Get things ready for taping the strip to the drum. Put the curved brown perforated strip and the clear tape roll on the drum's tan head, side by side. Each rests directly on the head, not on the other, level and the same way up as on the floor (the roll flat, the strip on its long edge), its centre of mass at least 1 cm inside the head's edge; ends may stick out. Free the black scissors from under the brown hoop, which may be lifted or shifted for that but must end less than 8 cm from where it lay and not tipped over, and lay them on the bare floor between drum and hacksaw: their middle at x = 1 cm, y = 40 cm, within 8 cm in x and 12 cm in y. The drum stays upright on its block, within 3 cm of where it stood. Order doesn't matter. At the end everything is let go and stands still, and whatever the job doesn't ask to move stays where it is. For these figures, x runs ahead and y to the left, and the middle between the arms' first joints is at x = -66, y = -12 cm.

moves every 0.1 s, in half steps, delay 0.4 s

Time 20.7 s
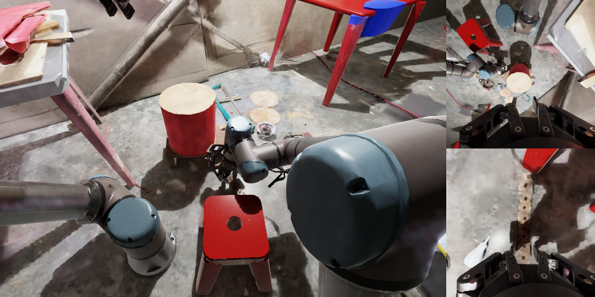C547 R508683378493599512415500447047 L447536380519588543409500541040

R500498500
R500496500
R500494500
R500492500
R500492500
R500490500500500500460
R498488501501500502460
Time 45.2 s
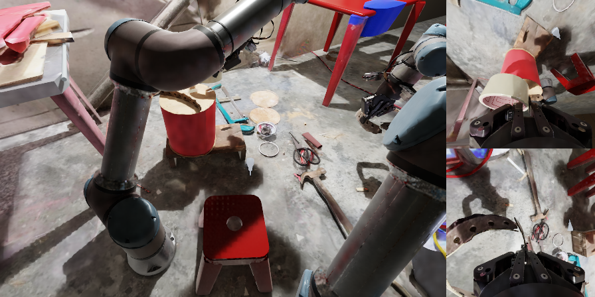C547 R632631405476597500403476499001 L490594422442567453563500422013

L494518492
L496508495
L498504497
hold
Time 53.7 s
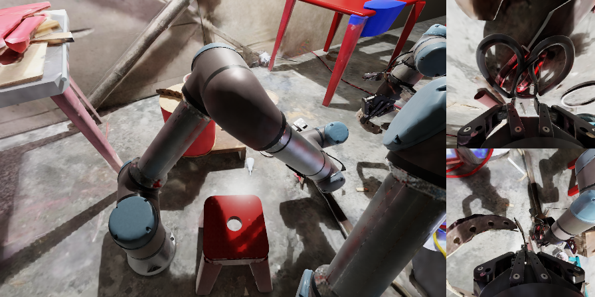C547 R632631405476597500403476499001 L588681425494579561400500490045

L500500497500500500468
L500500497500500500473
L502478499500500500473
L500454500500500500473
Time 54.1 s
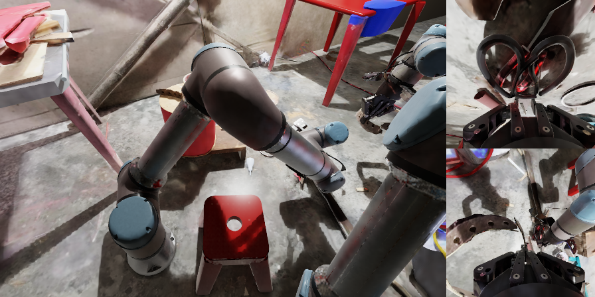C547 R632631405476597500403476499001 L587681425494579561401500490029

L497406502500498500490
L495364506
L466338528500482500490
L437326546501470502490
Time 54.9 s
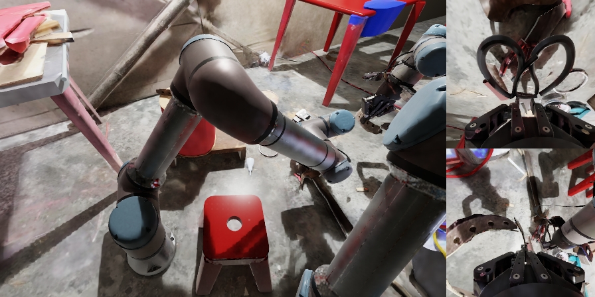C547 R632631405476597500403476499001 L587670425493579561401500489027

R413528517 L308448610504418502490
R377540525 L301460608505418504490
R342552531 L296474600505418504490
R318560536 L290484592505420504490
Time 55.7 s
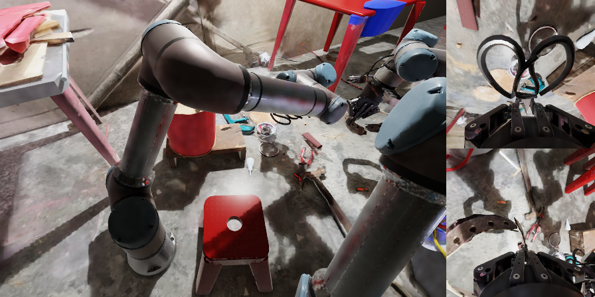C547 R622635407476597500403476499001 L551646448460577550422499438027

R306598536 L279530557502432506490
R323620533 L280532554502432506490
R372644522 L280536552502434506490
R416660514 L280540552502434506490
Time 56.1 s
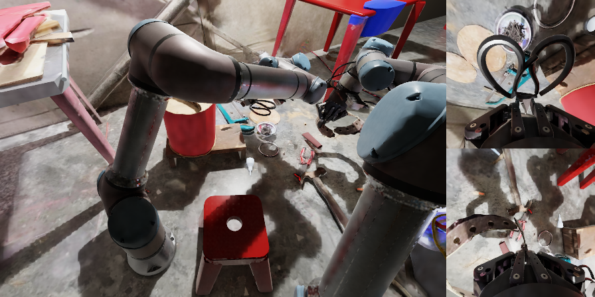C547 R595643413476597500403476499001 L521647458443575534448499414027

R453650507 L291568543502442506490
R477634502 L304596537502448506490
R487612499 L333620526501460504490
R494594499 L359636517501470504490
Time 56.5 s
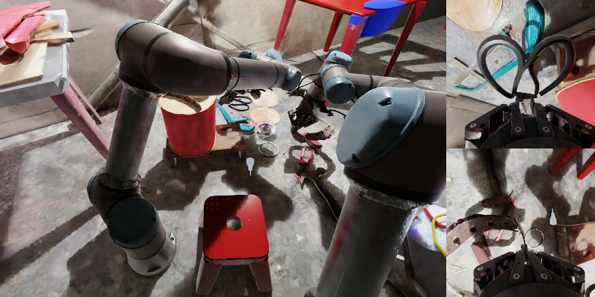C547 R574656417476597500403476499001 L495650465434573517474499403027

R496566498 L397630508500480503490
R497544500 L426618504500486503490
R499526498 L454602501500492503490
R499516498 L473590500
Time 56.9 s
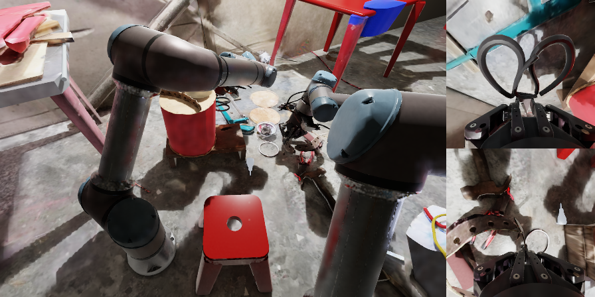C547 R570672417476597500403476499001 L471660470430572503496500400027

R499510498 L486564501
R499506498 L493544500
R499506498 L496526501
R500504500 L497514500
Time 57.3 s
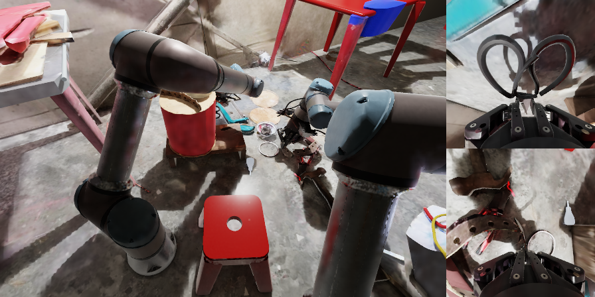C547 R570678417476597500403476499001 L461674471429571498503500400027

R500504500 L497508500
L500506500
L500506500
L500504500
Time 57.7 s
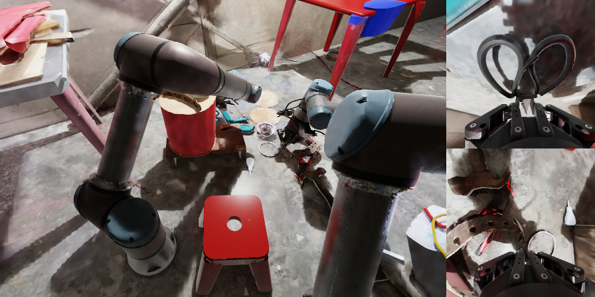C547 R570679417476597500403476499001 L460680471429571497504500400027

R500500500500500500531 L500504500500500500518
R500498500500500500531 L500502500500500500518
R498498501500500500531 L500502500500500500518
R498498501500500500531 L500502500500500500518
R506476501500500500523 L508480501500500500515
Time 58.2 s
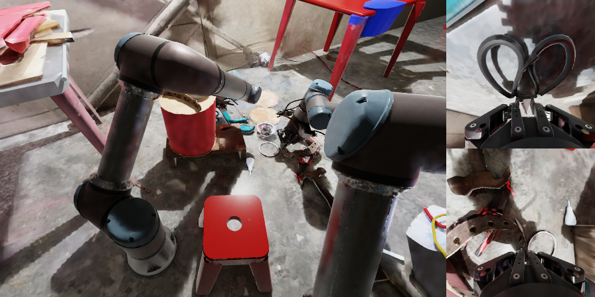C547 R570679417476597500403476499001 L460680471429570497504500400027

R510454500500500500509 L518460501
R526410498500504507500 L541418502
R543370498502506513500 L561382502
R561338492505516534500 L583352501
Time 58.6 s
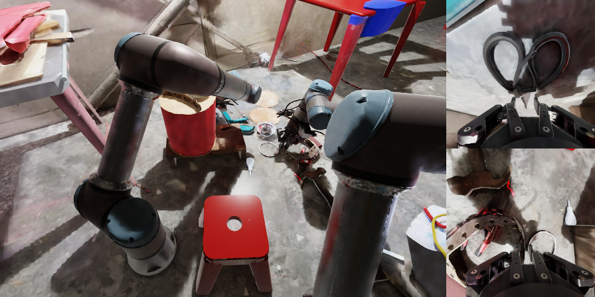C547 R570679417476597500403476499028 L460680471429570497504500400045

R578318488506524552500 L599332500
R587314483507532564500 L608330498
R591316483508536571500 L612334497
R581344485509532563500 L596360496
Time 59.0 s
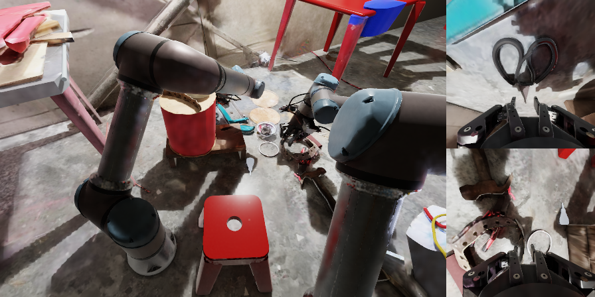C547 R572671417473596500404473500032 L464672471429570497504500400045

R568370488507528554500 L581386495
R547410493507518537500 L555422497
R529442496504512522500 L533452498
R516466498504506512500 L519476499
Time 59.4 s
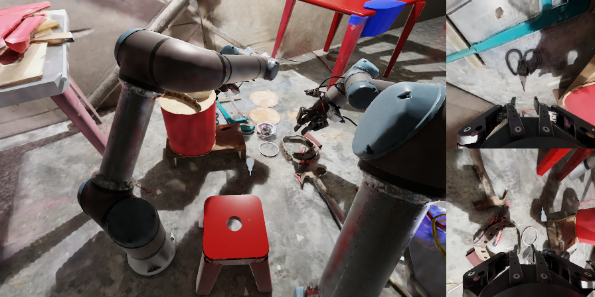C547 R582650415451587506414451510032 L476653471429570497504500400045

R509482499502504506500 L510490500
R504488499 L506498501
R502492499
R502494499
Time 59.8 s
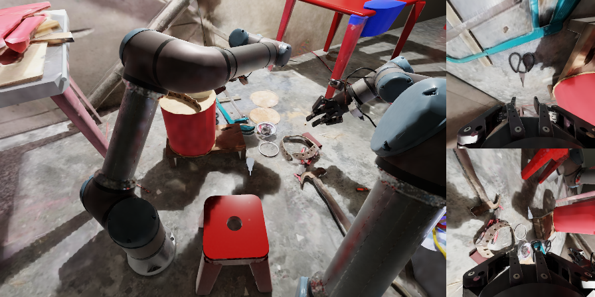C547 R588638414437577514425436516032 L483642471429570497504500400045

hold
hold
hold
hold
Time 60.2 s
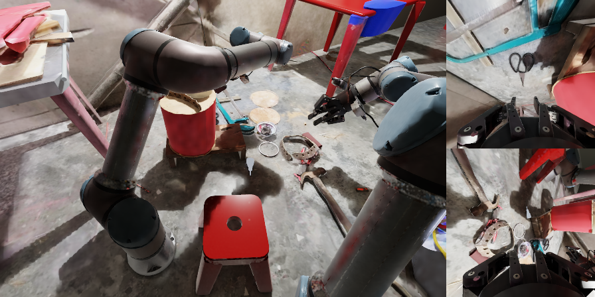C547 R589637414436575515427434517032 L484641471429570497504500400045

hold
hold
hold
hold
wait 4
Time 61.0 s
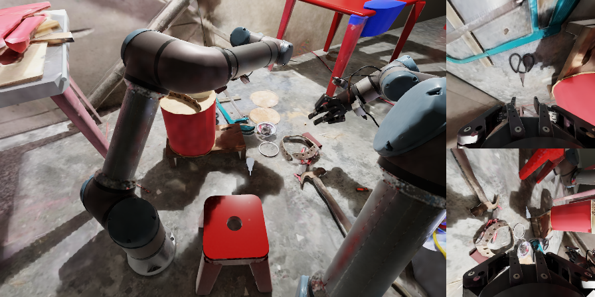C547 R589636414436575515427434517032 L484641471429570497504500400045

hold
hold
hold
hold
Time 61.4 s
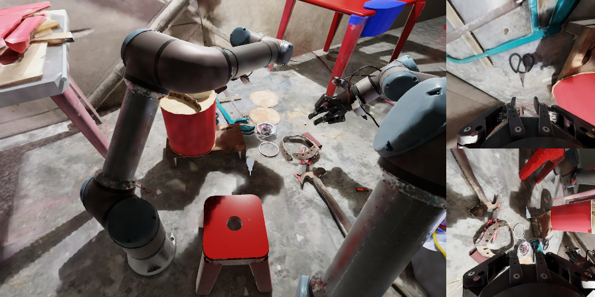C547 R589636414436575515427434517032 L484641471429570497504500400045

hold
hold
hold
hold
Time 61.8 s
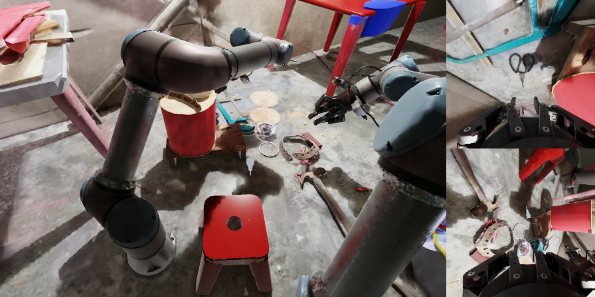C547 R589636414436575515427434517032 L484641471429570497504500400045

done
